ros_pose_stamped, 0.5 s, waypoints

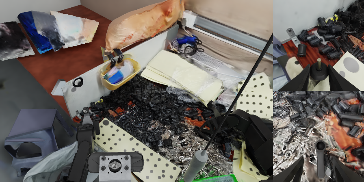R 474 -403 79, 31 48 -82, 59 -77 -23, 51. L 521 170 46, 80 9 -60, 12 -99 1, 32. Camera -43 -21 855, 70 -5 -71, -3 -100 3
right_pose: {position: {x: 0.4741, y: -0.4026, z: 0.0788}, orientation: {x: -0.913, y: -0.277, z: -0.227, w: 0.194}}
right_gripper: {position: 0.0510}
left_pose: {position: {x: 0.5214, y: 0.1700, z: 0.0457}, orientation: {x: -0.893, y: -0.055, z: -0.447, w: 0.023}}
left_gripper: {position: 0.0324}

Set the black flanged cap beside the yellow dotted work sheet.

right_pose: {position: {x: 0.4729, y: -0.4053, z: 0.0762}, orientation: {x: -0.916, y: -0.273, z: -0.224, w: 0.193}}
right_gripper: {position: 0.0519}
left_pose: {position: {x: 0.5312, y: 0.1815, z: 0.0242}, orientation: {x: -0.897, y: -0.059, z: -0.438, w: 0.024}}
left_gripper: {position: 0.0000}
